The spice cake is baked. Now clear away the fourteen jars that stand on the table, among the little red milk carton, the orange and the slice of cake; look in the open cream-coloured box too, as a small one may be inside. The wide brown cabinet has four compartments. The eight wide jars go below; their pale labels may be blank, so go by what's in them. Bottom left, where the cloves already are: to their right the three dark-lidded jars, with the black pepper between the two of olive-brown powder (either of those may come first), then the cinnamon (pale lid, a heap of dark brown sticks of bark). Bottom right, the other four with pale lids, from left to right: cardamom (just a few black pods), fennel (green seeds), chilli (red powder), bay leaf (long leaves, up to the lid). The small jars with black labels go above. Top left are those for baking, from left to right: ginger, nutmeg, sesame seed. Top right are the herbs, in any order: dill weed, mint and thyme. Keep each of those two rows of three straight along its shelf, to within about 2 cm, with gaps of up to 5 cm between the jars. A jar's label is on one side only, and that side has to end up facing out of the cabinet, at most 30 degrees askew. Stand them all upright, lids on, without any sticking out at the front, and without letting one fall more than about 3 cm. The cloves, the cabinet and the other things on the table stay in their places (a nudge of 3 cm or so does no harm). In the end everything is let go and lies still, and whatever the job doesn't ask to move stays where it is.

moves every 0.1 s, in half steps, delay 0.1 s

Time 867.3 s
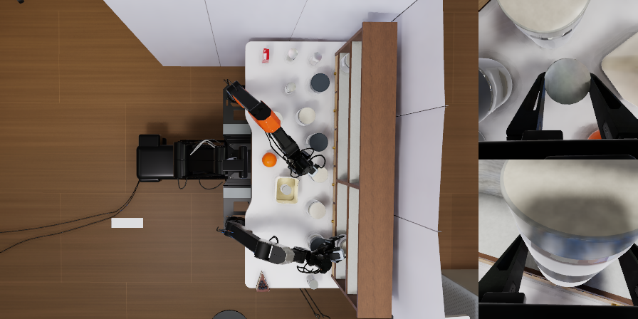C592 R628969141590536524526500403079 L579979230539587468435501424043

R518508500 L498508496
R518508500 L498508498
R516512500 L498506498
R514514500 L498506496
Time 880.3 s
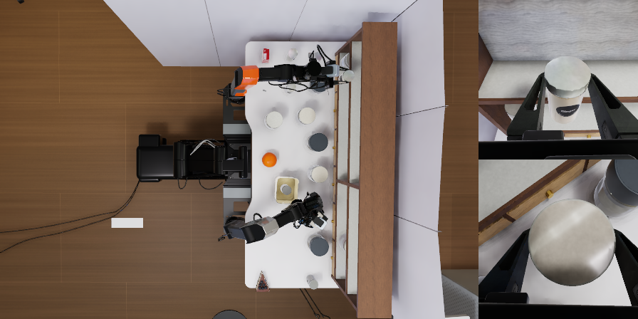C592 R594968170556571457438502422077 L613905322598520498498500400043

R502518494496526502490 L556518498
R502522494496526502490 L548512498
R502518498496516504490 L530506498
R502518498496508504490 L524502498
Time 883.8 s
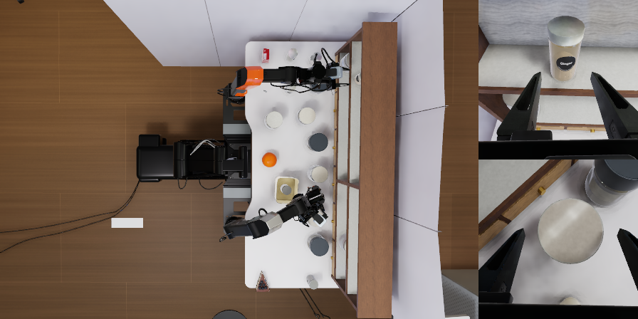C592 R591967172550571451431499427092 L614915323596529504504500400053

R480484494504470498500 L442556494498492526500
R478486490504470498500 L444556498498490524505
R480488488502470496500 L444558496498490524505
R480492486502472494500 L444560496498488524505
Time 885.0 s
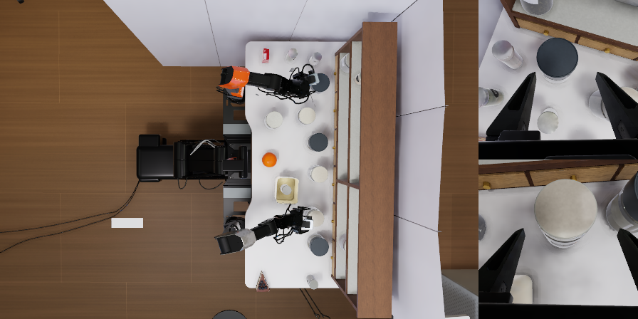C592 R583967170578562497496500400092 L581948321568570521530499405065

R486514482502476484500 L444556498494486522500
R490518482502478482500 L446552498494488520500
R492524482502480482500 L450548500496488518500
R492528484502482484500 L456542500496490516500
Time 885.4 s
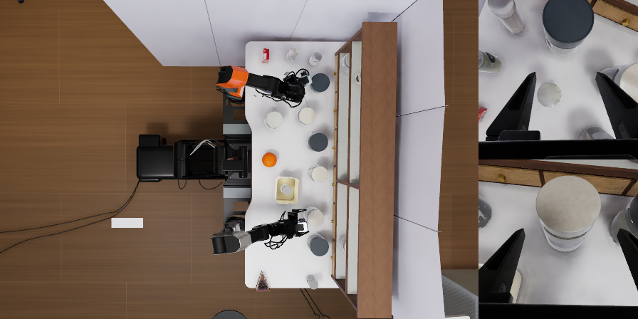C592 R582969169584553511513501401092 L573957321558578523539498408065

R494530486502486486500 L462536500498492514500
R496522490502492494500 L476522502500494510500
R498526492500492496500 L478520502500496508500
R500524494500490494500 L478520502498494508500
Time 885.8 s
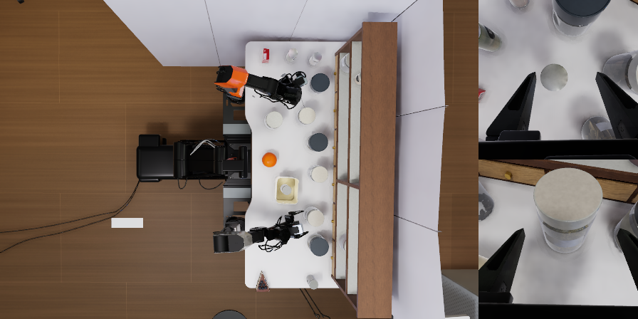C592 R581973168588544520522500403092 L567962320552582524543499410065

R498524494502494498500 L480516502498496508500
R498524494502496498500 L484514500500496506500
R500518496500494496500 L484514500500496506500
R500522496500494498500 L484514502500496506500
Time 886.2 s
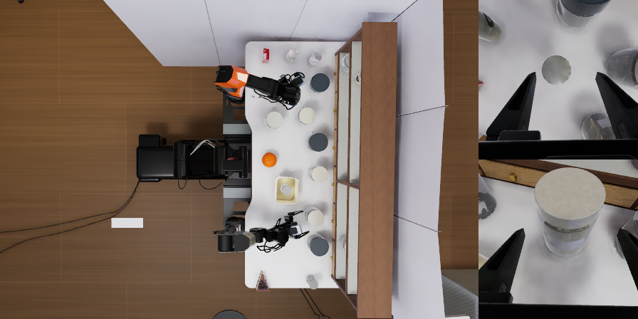C592 R581975167589539526528500404092 L564965320548584524546499411065

R500520496500494498500 L484512502498496506500
R500522496500494498500 L482514502498496506500
R498518496 L486510502
R498518496500496500500 L488508502
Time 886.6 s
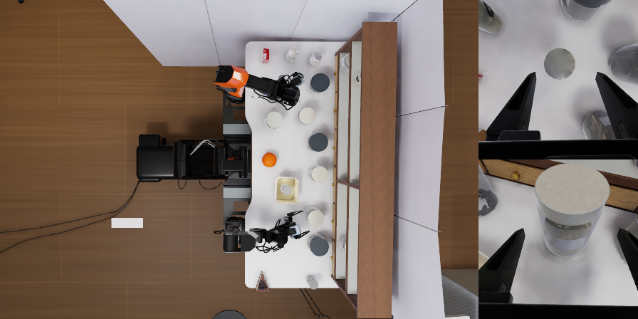C592 R581977167589536529531499405092 L563967320545586524548499412065

R498514498502494498500 L490508500500498504500
R498514496 L492506500
R500512496 L494504502
R500506498 L494504502
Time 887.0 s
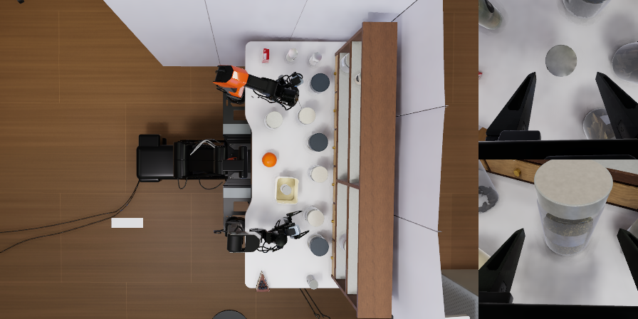C592 R581979167589535531533500406092 L562968320545586524549499413065

L494504502
L494504502
L496504502
hold
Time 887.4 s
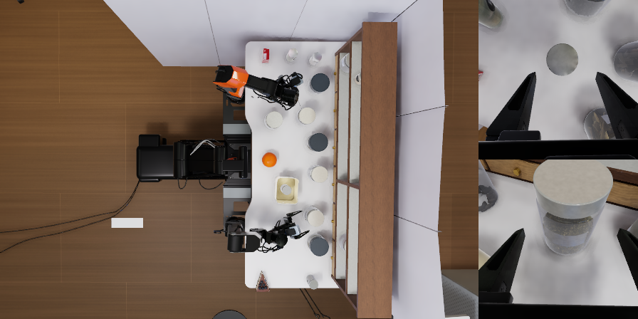C592 R581979167588535531533500406092 L561968320544586524549500413065

hold
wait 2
R514512506500506500500 L506514504
R530524512500510500500 L512530508
R542542522500508504500 L516542512
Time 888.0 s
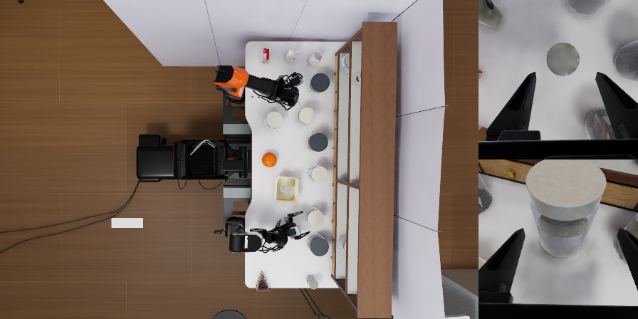C592 R583979166590533528530499404092 L562970321544586524549500413065

R548554524500508506500 L518550514
R544550522500504506500 L518546512
R540546522 L514540510
R528530514 L510526506
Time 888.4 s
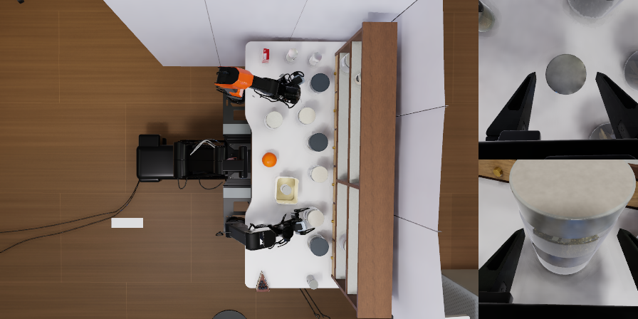C592 R591987169591535523525499403092 L565978323544586524549500413065

R518520508 L506516504
R510510504500502500494 L504506502500500500486
R506502504500502500494 L504502502500500500486
R502502506502500500474 L504502500500500498469
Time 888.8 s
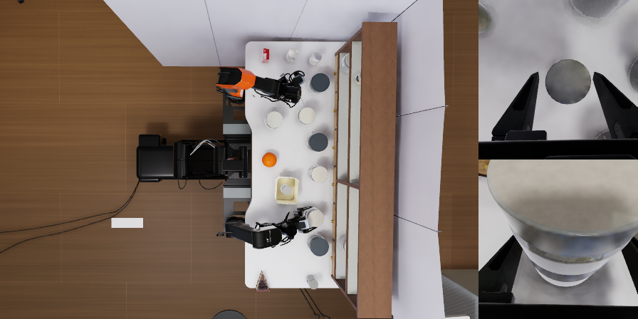C592 R594990170591536523525499403089 L566981324544587525549500413055

R502498504502500500476 L502500500500500498475
R500490502500500500486 L502486500500500500487
R500478502500500500486 L500470500500500500487
R502458500500502498486 L502450488500504498487
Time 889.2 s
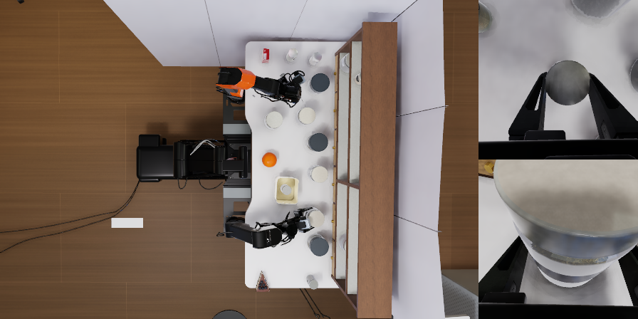C592 R595990170590538523525500403079 L565980324542587525549501413041

R504436498502504496490 L506436476500508496490
R508432498502506492490 L506444470500508496490
R510432498500506488490 L506456474500506496490
R506456500500502490490 L504476484
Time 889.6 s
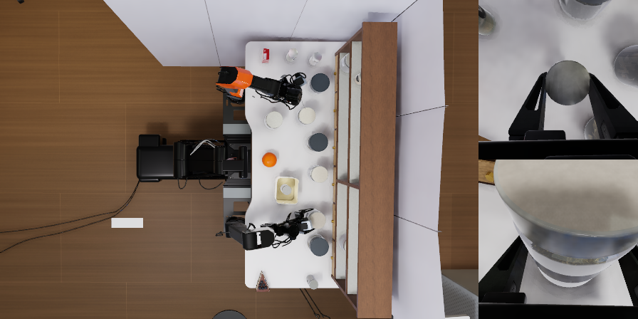C592 R595983169590539519521500402079 L565970319544587523546500411041

R504472502502500492490 L504488494
R504482502 L502494498
R504484502 L504496500
R504484502 L504496500
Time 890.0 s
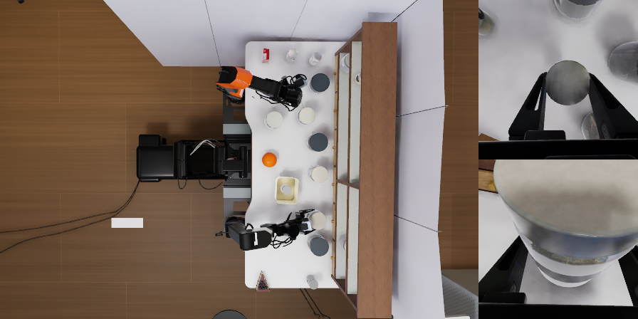C592 R595982169590538519521499402079 L565969319544587523545500411041

R504484502 L504496500
R502488502 L504496500
R500492502
hold
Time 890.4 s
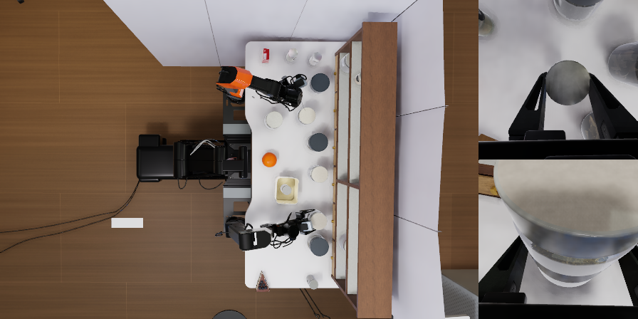C592 R595980169591536519521500402079 L565969319545587523545500411041

hold
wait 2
R502494498500502500490 L500490490500504500490
R504488496500506500490 L498480480500508500490
R508468494500512500490 L496460456500514500490
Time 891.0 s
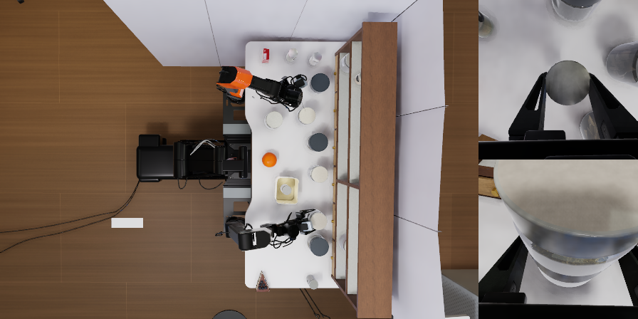C592 R596979169591536518519500402079 L566967317545586522543500410041

R510454494500516500490 L494444440500520500490
R516440496500518496490 L496440432498524500490
R518440498500518496490 L496444434498522498490
R524450500500514496490 L498452434500520498490
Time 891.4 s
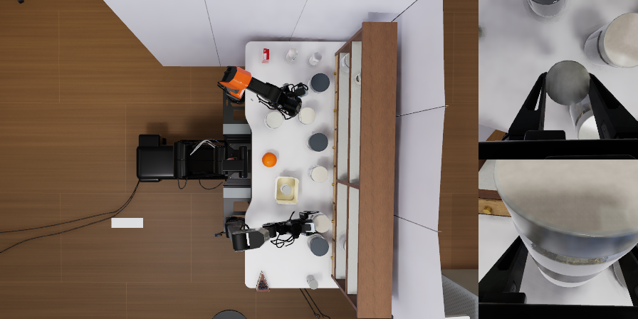C592 R598972167592538507507500400079 L564957307547587516532500405041

R530460500498512498490 L498456436500518500490
R542478498498510500490 L500466434500518500490
R550492500 L504472432500516500490
R554512498 L504486430500514500490
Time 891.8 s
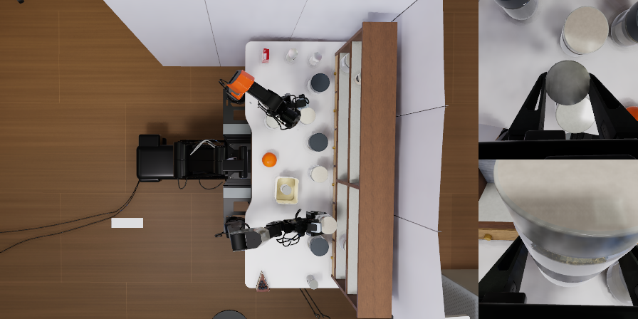C592 R604964167594535500500500400079 L564949294549586510520500402041

R556526496 L508496428500512500490
R556528496 L510516432500512502490
R558528492 L512530436500510504490
R554528492 L514546448502508504490
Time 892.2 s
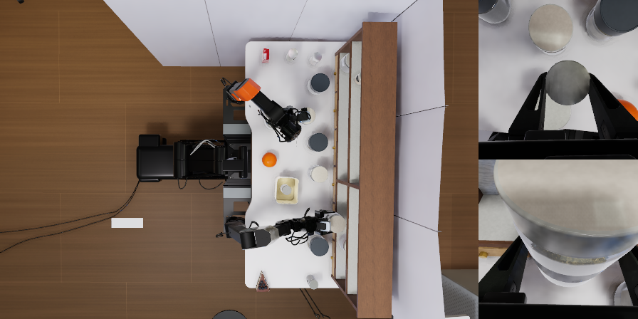C592 R614965168594535500500500400079 L566950281550587506512500401041

R550526492 L514558458502510502490
R542526494 L512566472502510502490
R538524494 L510570482502508502490
R534524492 L506564490500508502490
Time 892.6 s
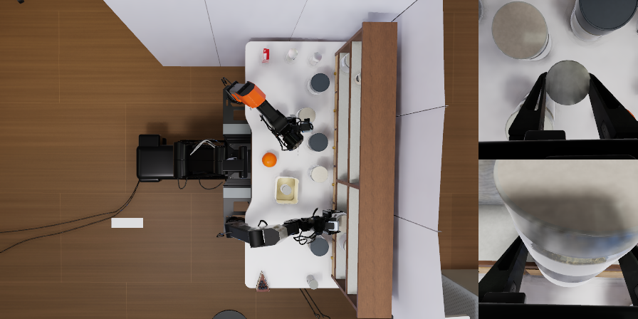C592 R624968168594535500500500400079 L570962272550587503506500400041

R532522492 L502558494500508500490
R528520492 L502548498500506500490
R524518494 L502542502500506500490
R514514494 L502524502
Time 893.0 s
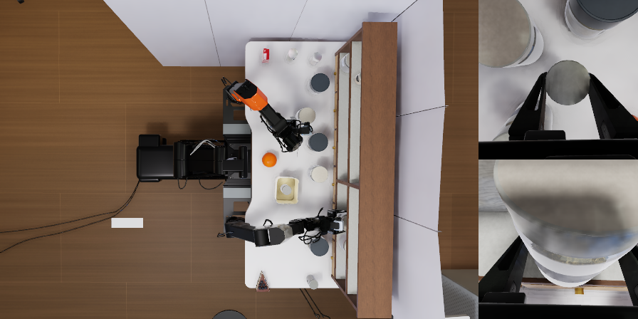C592 R629969168594535500500500400079 L571971270550587501501500400041

R514514494 L500520504
R514512494 L502520502498502500490
R512510492 L500518504
R510512492 L498516504
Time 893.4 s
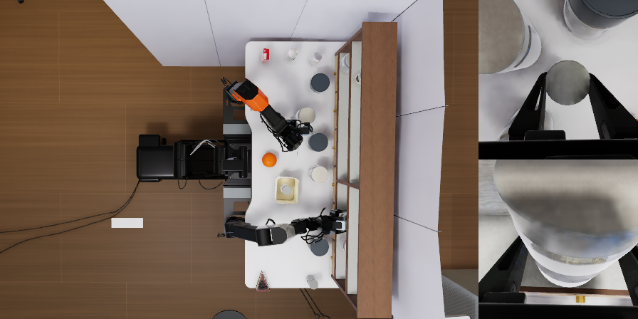C592 R631970168593536500500500400079 L572976270550587500499500400041

R510512492 L498514502
R508512494 L498512502
R508514494 L498512502
R508516494 L498514502
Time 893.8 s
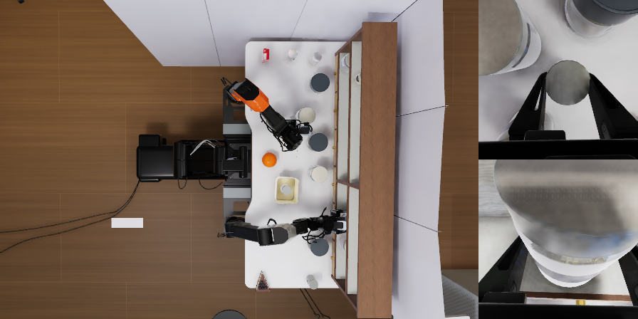C592 R633971168593536500500500400079 L572979270550586500500500400041

R506514492 L498510502
R504510492 L498506502
R504508492 L500506500
R502508494 L498506502
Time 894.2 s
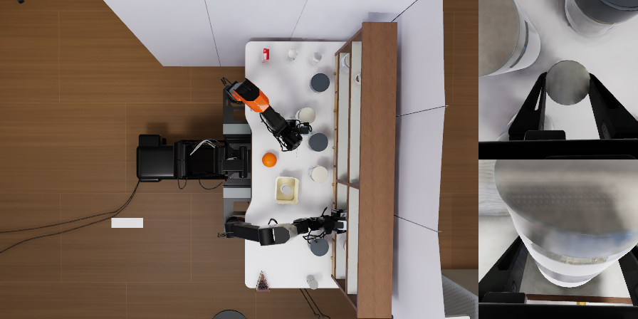C592 R633972168593536500500500400079 L572980270550586500499500400041

R502506494 L498504502
R502506494
R500506494
R500506494
R500506496
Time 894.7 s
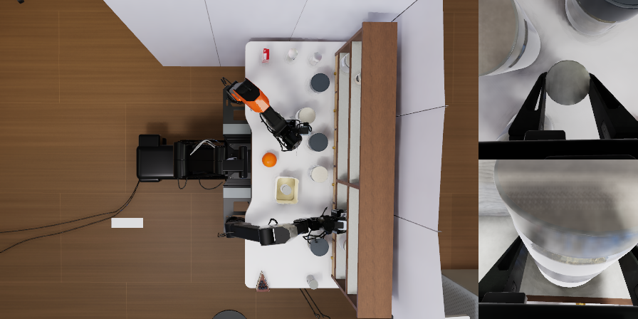C592 R633972168593536500500500400079 L572981270550587500499500400041

R500504496
R500504498
R500504498
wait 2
R500502500500502500514 L500500500500502500525
R500500500500502500510 L500498500500502500525
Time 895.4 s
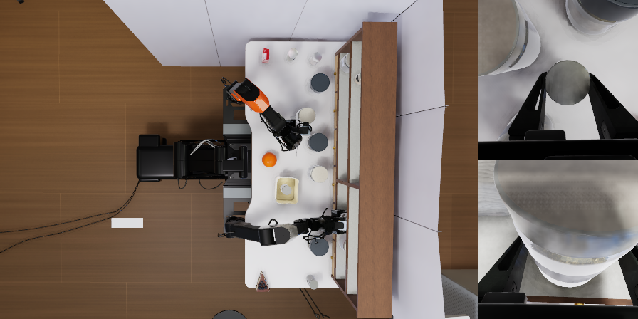C592 R633972168593536499500499400080 L572981270550587499499500400045

R490498500500500500506 L496486500500500500517
R480498502 L492476500
R460490502 L484462504
R446482502 L478454506
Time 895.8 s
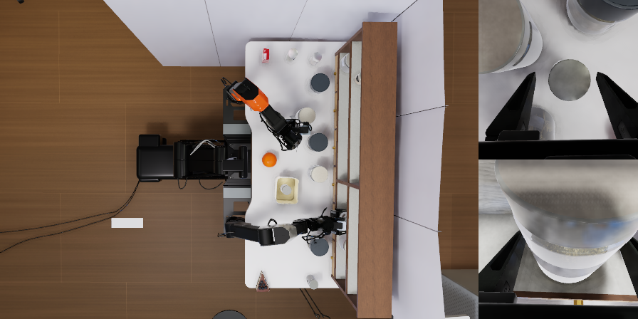C592 R631973167593536499500499400088 L571978271550587499499500400065

R436474494502498500500 L478454522500500496500
R434472486502496500500 L480460538
R440474468500492504500 L488470554500502498500
R446478450500490506500 L498478564500504498500
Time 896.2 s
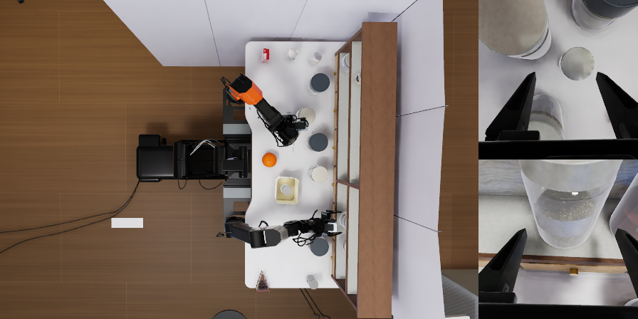C592 R619970165592538504504499400088 L567969277552585498498499400065

R454480436500492506500 L504488570500502498500
R458482430500492506500 L510490570500502496500
R462484428500494506500 L514492570
R464488426500494506500 L514494570500502496500
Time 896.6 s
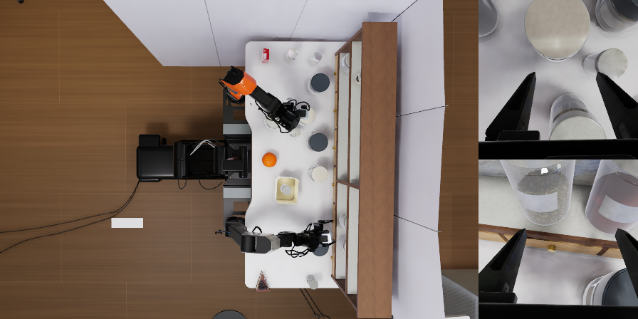C592 R612968155590543510512499401088 L569966289553585497495500400065

R468490428500492506493 L516498570
R468492426500492506493 L516498572500500496500
R470490426498492506491 L518500570500500496500
R470492426498494506494 L518502570498500494500
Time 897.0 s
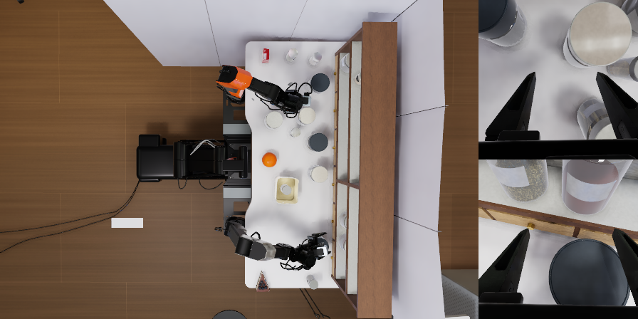C592 R604968141585548519522499402080 L572965304556583495491501400065

R472494426500494504493 L518504572498500494500
R472498426500492504495 L518504572500500496500
R472502424500492506494 L518504572500500496500
R472506424502494506495 L518506570498500494500
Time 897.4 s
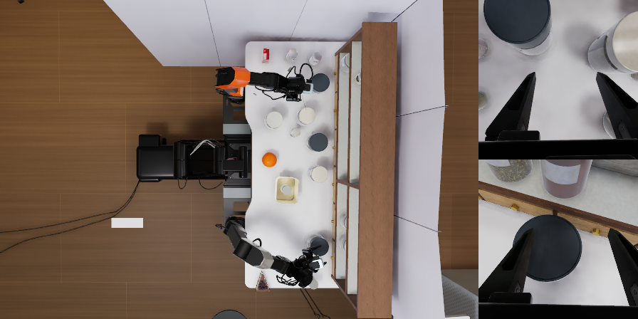C592 R599966130583550524529497404072 L576965316559580493488501401065

R472508426504494506494 L518510570498500496500
R472510426502492506500 L518512572500500496500
R472512426502492504500 L520510572500500496500
R472512426504494504500 L518510570498500496500
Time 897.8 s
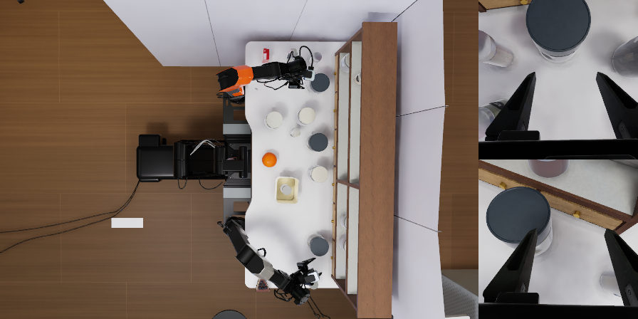C592 R593966115580552531538496408066 L580966331563577492485501401065

R472516426506494504500 L518510570498500496500
R472516428506494502500 L520508570498500494500
R474518432506496502500 L520506562498500494500
R476518438506496504500 L516506556498500496500
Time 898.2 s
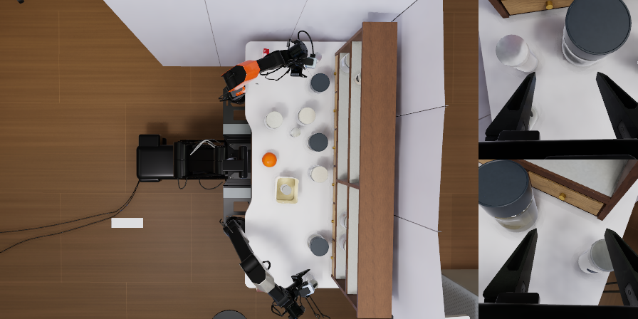C592 R587967104578552536544496410066 L583967342566575490484501401065

R480516448506496502500 L514506548500502496500
R484516454506496502500 L512506542500500496500
R492514472506498502500 L508504524
R494512476 L508502520500500498500
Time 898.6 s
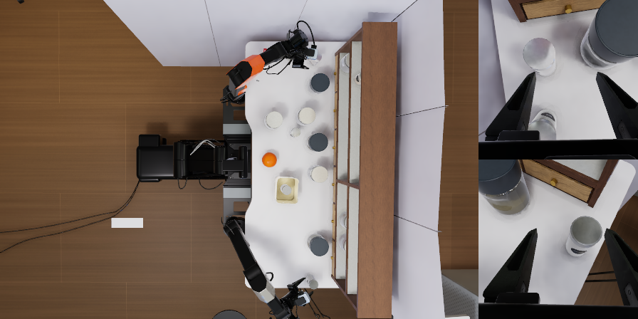C592 R583968094576551539547497412066 L585968351568573489483501401065

R492510480 L508502522
R492508482502498500500 L506504518
R494508484 L506504514498502500500
R494508486 L506502514
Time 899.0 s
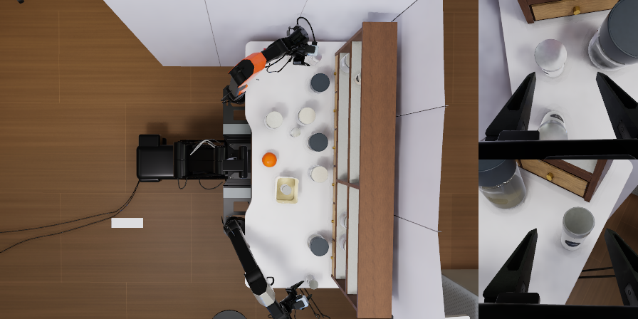C592 R582969091576551540548498412066 L586968354569572489483501402065

R496506486 L504504516
R494506488504498500500 L502506512498500500500
R494506488 L504504512
R496508490 L502506510500502498500
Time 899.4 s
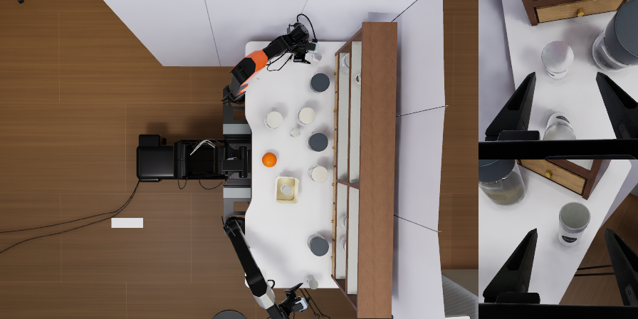C592 R581969089576551541549498413066 L587968356569571488482501402065

R498508492 L504504508
R498506494 L502504506
R498504496 L502504504
L502504502
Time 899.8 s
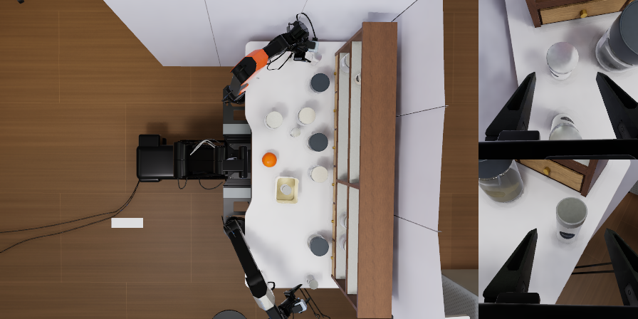C592 R580970087576551542549499413066 L587968358570570488482501402065

L502504500
hold
hold
hold
hold
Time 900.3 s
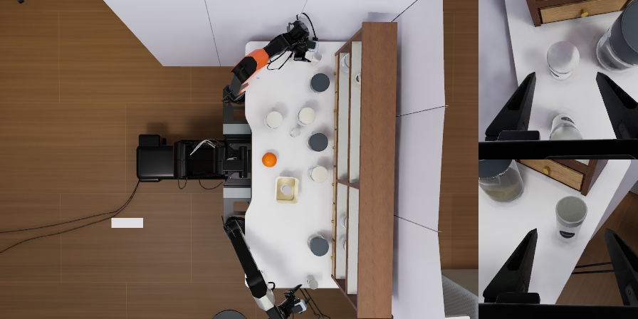C592 R580970087575551542549499413066 L587969358570570488481501402065

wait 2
R516512506 L510514498
R532524512 L522528498
R542534522 L530544494
R550536532 L534552492
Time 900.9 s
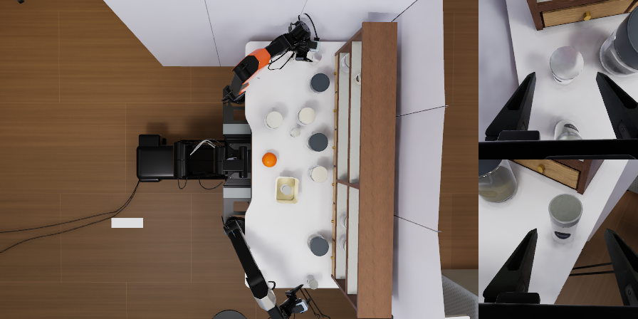C592 R583974087576550541547500412066 L590971358571569488481502402065

R544530532 L530548490
R536524528 L524540492
R524514520 L516526494
R514508514 L508518496
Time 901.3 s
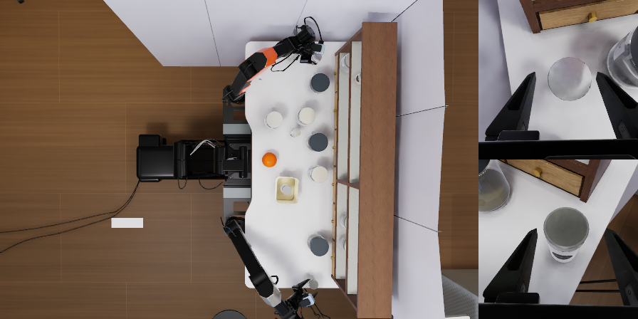C592 R592980091576549542548500412066 L597979357570570487481501402065

R506504508498498500485 L504510498498500502485
R504500506498498502485 L500506498498498502485
R502498506500498502469 L500502498500498502469
R502500506500498500475 L498500498500500500476
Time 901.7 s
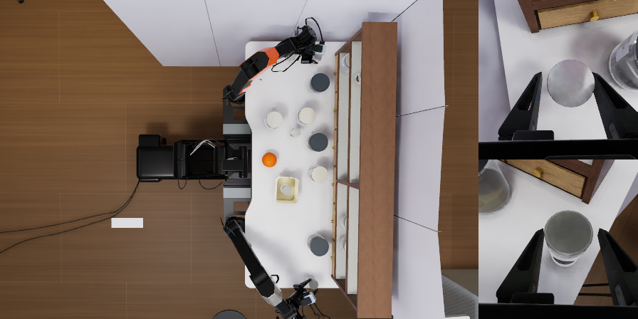C592 R592980092576550542549500413048 L597981357570570487481501402047

R502486504498500500486 L498496498500500500486
R502472502498500500486 L498492498500500500486
R504462508500500500486 L498488500500500500486
R504458512 L500482500
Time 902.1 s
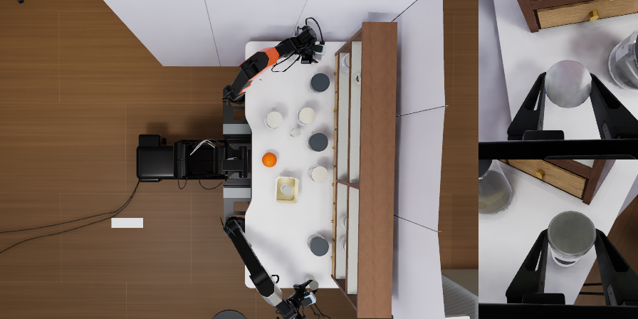C592 R592978092575550542548501413043 L597981357569571487481500402042

R504462516 L502480500
R504466514 L502480502
R502472510 L500482500
R502476510 L500486500
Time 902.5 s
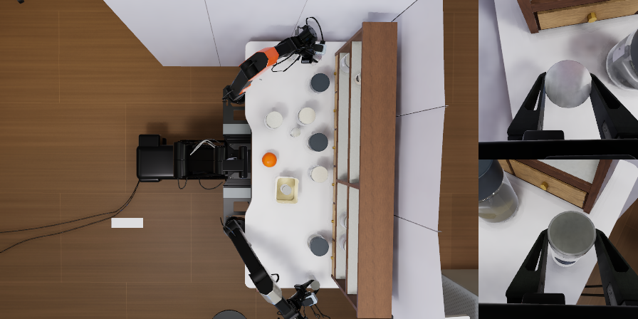C592 R592973094575550542549500413043 L597979357569571487481500402042

R502480512 L502486500
R502480514 L502486500
R502480514 L502486500
R502482512 L500488500
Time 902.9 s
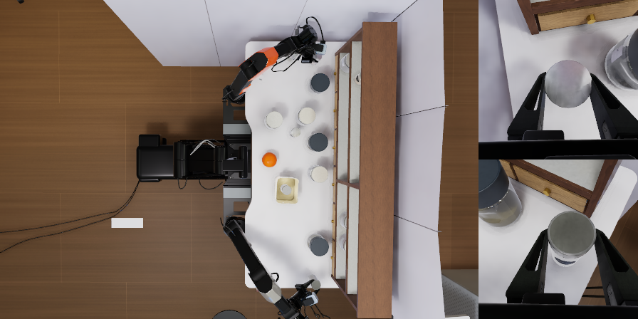C592 R593970096576550542549500413043 L597978357569571487481500402042

R502488508 L500490500
R500492506 L500492500
R500494504 L502492500
R500494504 L500492500
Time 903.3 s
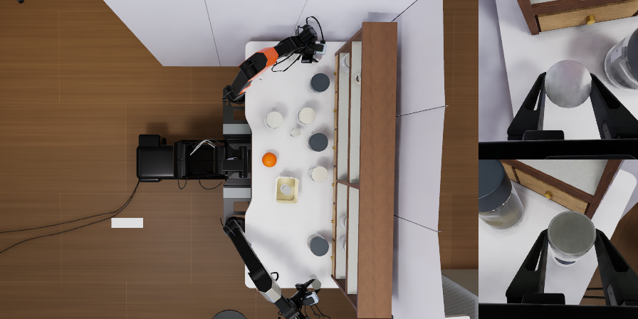C592 R593969096576550542549500413043 L597977357569571487481500402042

R500494504 L500494500
R500494504 L500496500
R500496502
hold
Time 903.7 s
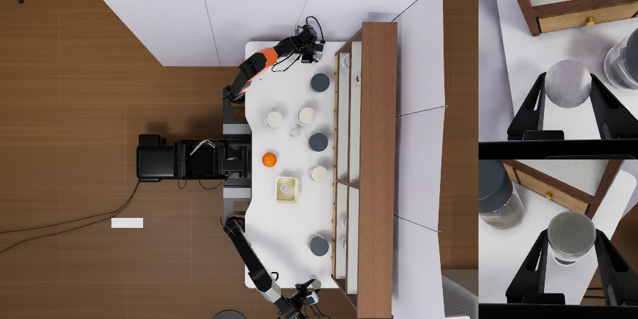C592 R593968097576550542549500413043 L597976357570571487481500402042

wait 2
R504492510
R508484520
R516464538
R520452550
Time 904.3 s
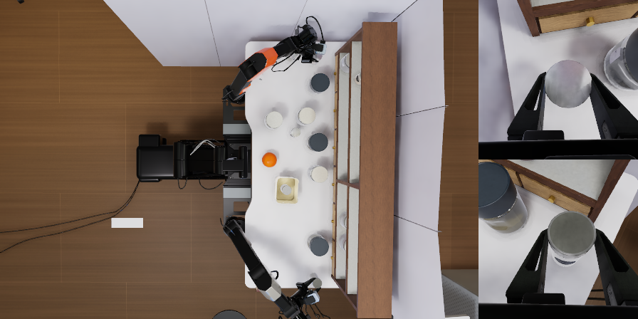C592 R594967099575550542548502412043 L597976357570571487481501402042

R516456542496498496490
R516454544494498496490
R518452548
R516456546
